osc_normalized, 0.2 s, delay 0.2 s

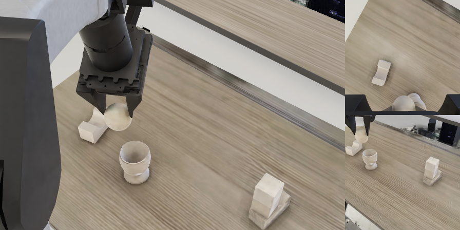R 268 182 114, 29 19 -94, 55 -84 0, 37. Camera -12 -177 593, 50 45 -74, 66 -75 0

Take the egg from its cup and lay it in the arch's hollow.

[0.039, 0.149, -0.045, -0.021, 0.026, 0.074, 0.31]
